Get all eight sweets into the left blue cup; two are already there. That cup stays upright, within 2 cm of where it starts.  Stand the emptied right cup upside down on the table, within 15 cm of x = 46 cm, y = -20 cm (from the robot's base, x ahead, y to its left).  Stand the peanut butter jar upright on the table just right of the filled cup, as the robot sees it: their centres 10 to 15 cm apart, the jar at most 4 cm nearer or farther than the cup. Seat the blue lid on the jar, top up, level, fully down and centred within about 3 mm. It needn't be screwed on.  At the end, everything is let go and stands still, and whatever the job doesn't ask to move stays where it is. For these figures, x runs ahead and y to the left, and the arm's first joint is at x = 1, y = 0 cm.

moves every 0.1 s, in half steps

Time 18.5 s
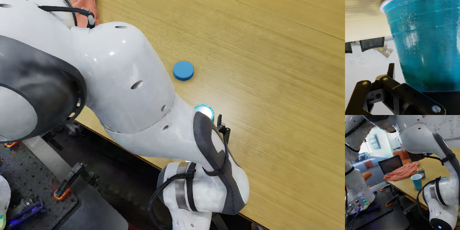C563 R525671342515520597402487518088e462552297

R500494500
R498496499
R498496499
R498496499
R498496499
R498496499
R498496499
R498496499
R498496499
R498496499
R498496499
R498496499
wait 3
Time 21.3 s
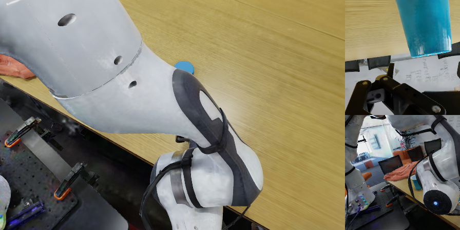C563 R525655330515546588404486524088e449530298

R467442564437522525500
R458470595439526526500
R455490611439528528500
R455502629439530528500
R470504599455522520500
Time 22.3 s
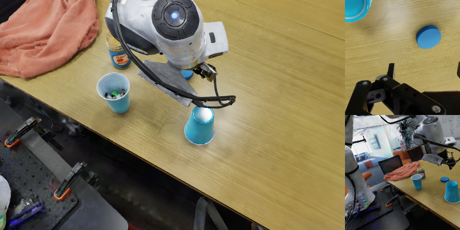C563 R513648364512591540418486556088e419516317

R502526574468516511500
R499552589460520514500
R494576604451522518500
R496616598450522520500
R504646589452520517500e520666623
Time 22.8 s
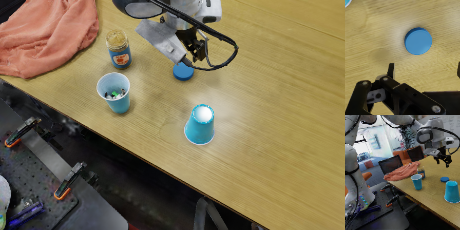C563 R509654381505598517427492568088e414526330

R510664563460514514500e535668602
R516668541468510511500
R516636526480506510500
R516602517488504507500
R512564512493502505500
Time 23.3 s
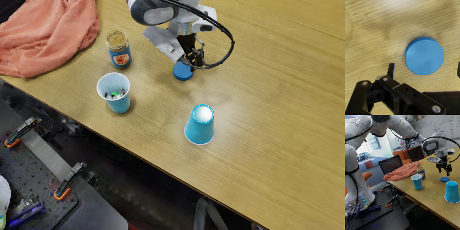C563 R510676386503600501431502573088e418546343

R506536514496500507500
R499522515498500508500
R497518514498500508500
R496520509498500508500
R495522506499500506500
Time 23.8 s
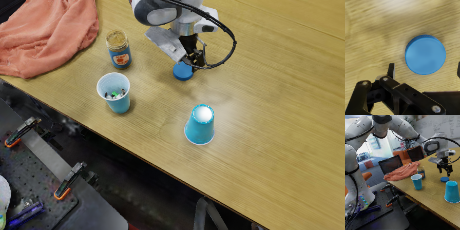C563 R510677387502600500432501573088e419549343

R497520505
R499516506
R500510504
R500504504
hold
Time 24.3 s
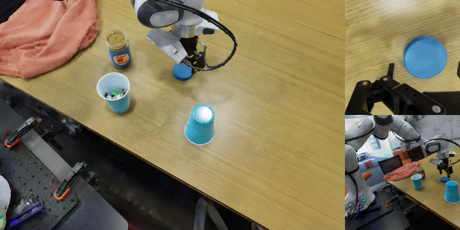C563 R510680387500600499431501573088e420551344

R499496502
R497496501
R498496499
R498496499
R498496499
R498496499
R498496499
R498496499
R498496499
R498496499
R498496499
R498496499
R496498498
R497498496
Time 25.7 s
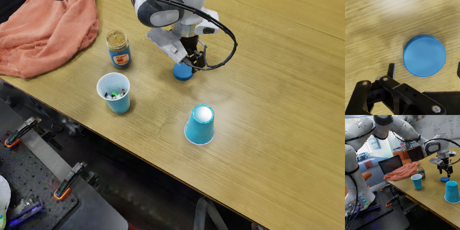C563 R510680388500600500432500573088e420551344

R497500496
R497500496
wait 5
R500506504
R499512506
R501530512
R503544517
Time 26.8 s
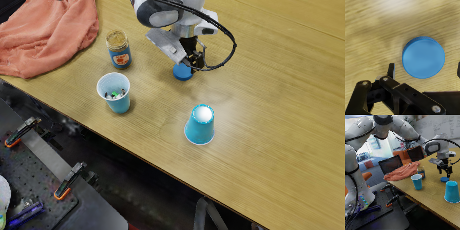C563 R509680388499600500432499573088e420551344

R507558517
R514568516
R522566513
R525562512
R525550512
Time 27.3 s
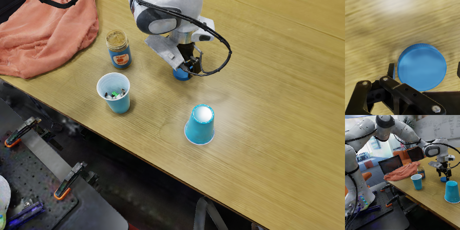C563 R508688388498600500432499573088e421555345

R524538514
R522528513
R522520513
R521518512502500496460
R521518512501500498460
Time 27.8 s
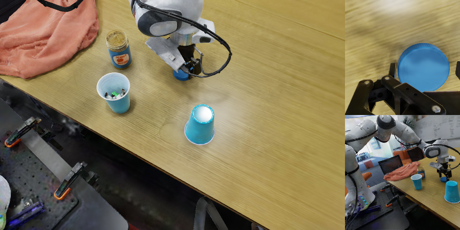C563 R508689389499600500432499573079e422557345

R520520510501500498460
R518520509499500497460
R511520505499500497460
R505520503498500499460
R503520499498500499460
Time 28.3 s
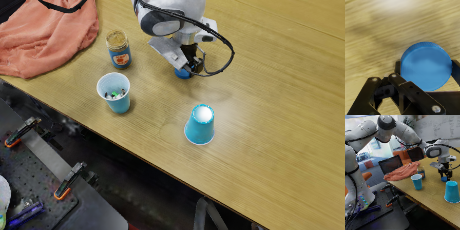C563 R510689390499600501431499573071e422558345

R503518499
R501518498
R501518498
R501518498
R501508498
R501496498
R494466499
R488438501
R464404505497496501490
R437378505495492502490
R394358504493486505490
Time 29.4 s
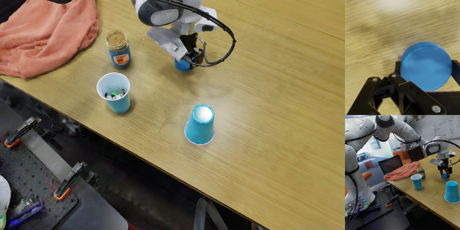C563 R509680394501600501429500571071e419553344

R361348501492482507490e408346462
R342348496492480507490e401340447
R331350491491480509490
R327372485491480509490
R326396482491480509490
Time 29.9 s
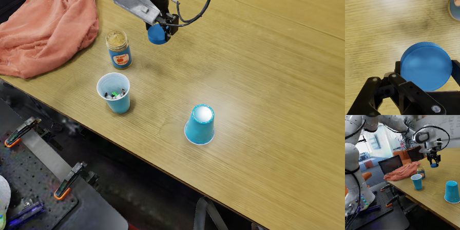C563 R486656401500600499419501559071e404533340

R325436481491480509490
R327468480489480508490
R349496475490482506490
R377512473491486505490e465460467
R422522469492492503490e483474476
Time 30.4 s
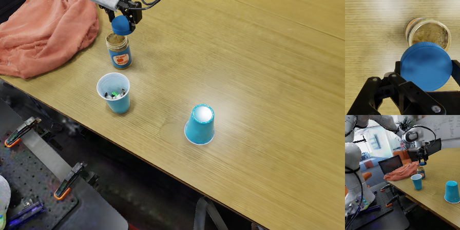C563 R461652404497600496413500549071e393524334

R454526466495496502490
R476518466
R485510471
R490504475
R488498479
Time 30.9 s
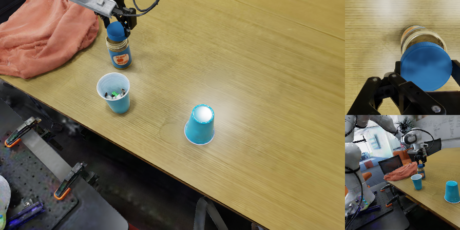C563 R457657402497600494412500547071e392524334

R488496479
R487496480
R487496480
R489496481
R491492487
R493492492
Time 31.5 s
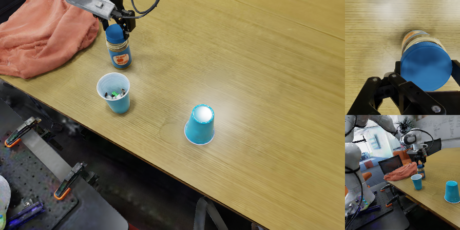C563 R456657400497600493412500547071e392523333

R495492496
R498496499
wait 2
R502504501
R502504501
R504504502
R504504502
R504504502
R504504502
R504504502
R504504502
R504504502
R504504502
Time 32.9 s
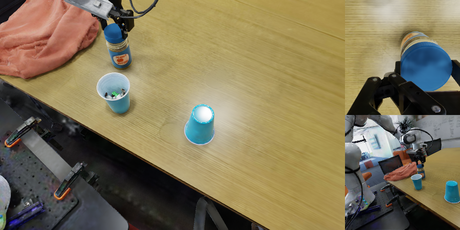C563 R455656400496600494412500547071e393522332

R503502504
R501502503
R501500503
R500498504
R500498504
hold
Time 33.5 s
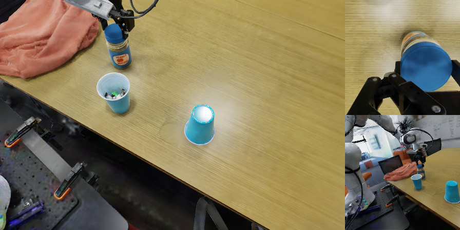C563 R456656400497600494412500547071e393522333

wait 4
R496496500
R496498500
R494500499
R493506496
R492510494
R492514494
R492516494
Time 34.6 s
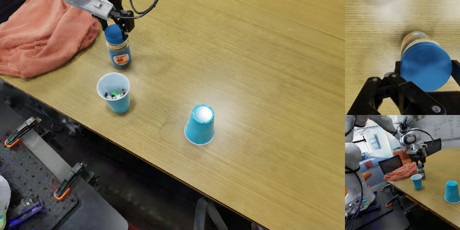C563 R455657400497600493412501547071e392523333

R494520495
R495520497504502500490
R496522500508502497490
R496524498511502496490
R497520496511500496490
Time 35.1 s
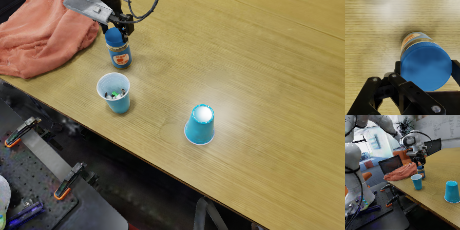C563 R455661400499600494412502548071e392524334

R497518496511500496490
R497516496512498499490
R496512494509498500490
R495510491506498501490
R496510489506498501490
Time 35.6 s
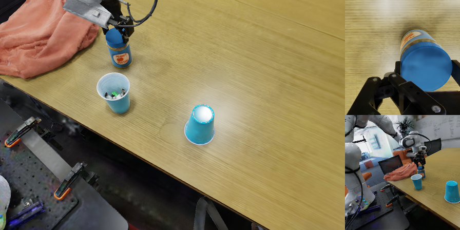C563 R455662401500600498412501548071e392524334

R496510489
R496510489
R495510491
R495510491
R495510491
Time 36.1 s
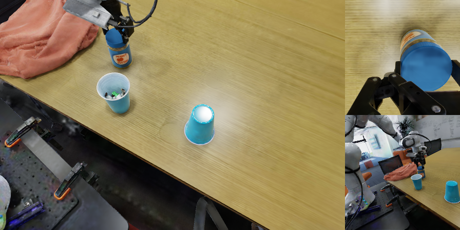C563 R455662401500600498412501548071e392524334

R497506492504498500517
R497504492504498500517
R495504491504498500517
R495504491504498502510
R496508494
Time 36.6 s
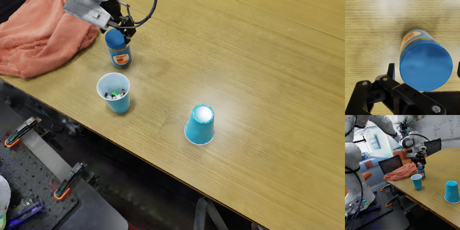C563 R455662400501600498412501548088e392524334

R498514495
R500528500
R503542504
R505550507
R508552511
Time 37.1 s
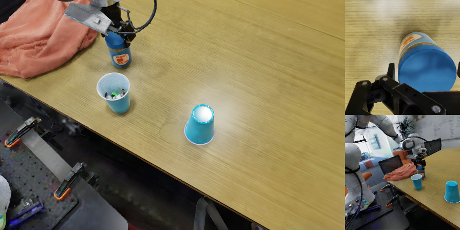C563 R454667400500600498413501549088e392526336

R510542512
R509532509
R507518508
R505508507504496500500
R505502507504496500460
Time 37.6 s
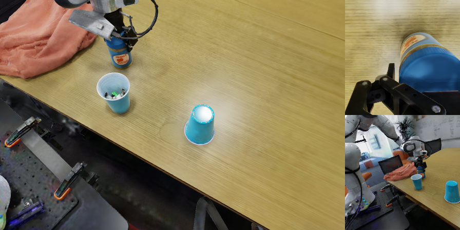C563 R455672401501600498413502549086e393530339

R504500506506496501460
R502500505505496503460
R503502504504498502460
R501504503504498502460
R501504503504498502460
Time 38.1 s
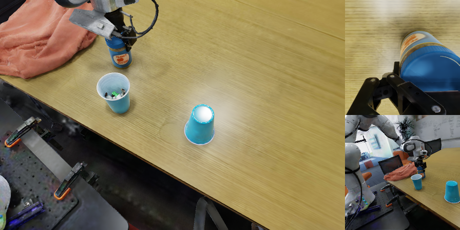C563 R456672401501600498412501548075e394529339

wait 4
R501490503
R501478503
R511454492504502502490
R520430483504504502490
R550422453504516502490
R568420424503526504490
R588436392503538504490
R601452371502546505490
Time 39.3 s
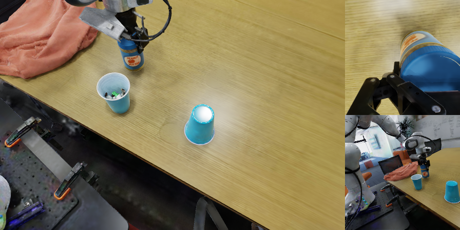C563 R470665392503600498419503559075e397526336

R603464361504550506490e562454446
R601470362505552507490e566460448
R585472359505554507490
R570470356506554505490
R530470352507552504490
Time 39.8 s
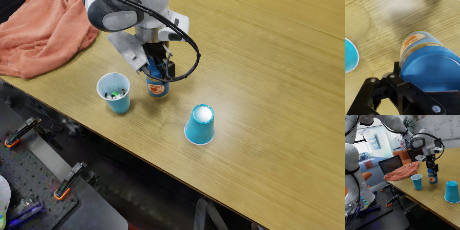C563 R491664364501600496442504581074e407523331

R496470349510550503490
R454474353510546503490
R425476357510542503490
R417492384510534503490
R419506411511528501490
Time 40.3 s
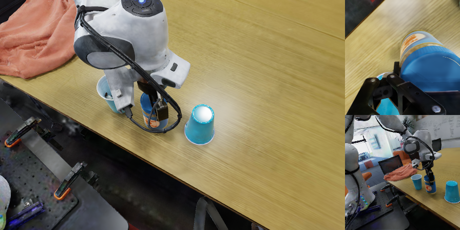C563 R488665337500600496464504593074e409517324

R437520451511518501490e510470456
R457532479509510500490e522490477
R478528496509502500490
R491520500509500500490
R501510498507500499490
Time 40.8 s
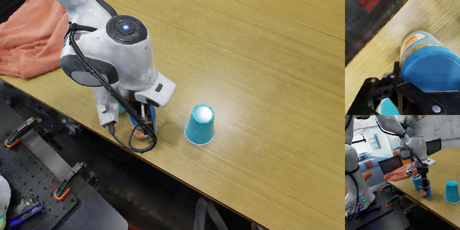C563 R481672332499600498470502595075e412517322

R504506497
R501504498
R501504498
R498504499
R498504499
R498504499
R498504499
R498504499
R498504499
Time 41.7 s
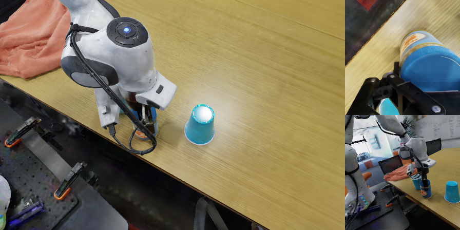C563 R481672332499600499471501596075e412517321

R498504499501498498514
R500502500501498498513
R498502499501498498513
R499502497501498498507
R498492495
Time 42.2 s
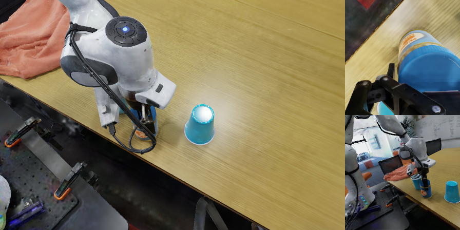C563 R481672333500600500470500595087e412516321

R499482493
R498458495
R496434494
R492404498
R477386502504502506500
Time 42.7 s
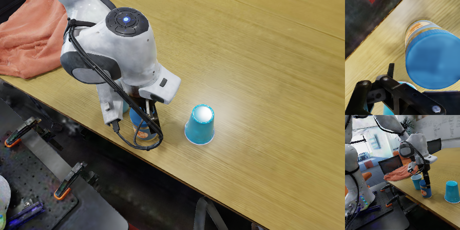C563 R486665332504600497469504595087e410513317

R467366504505504507500
R459356502506504510500
R450378502508504511500
R440408504511504514500
R435456506512506517500
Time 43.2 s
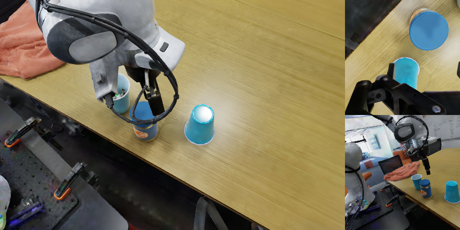C563 R489641332508600495469507595087e403501296

R437488507513504520500e535482374
R444504506509504518500e521494426
R454508502503502512500
R463510498500500509500
R466508497498500508500
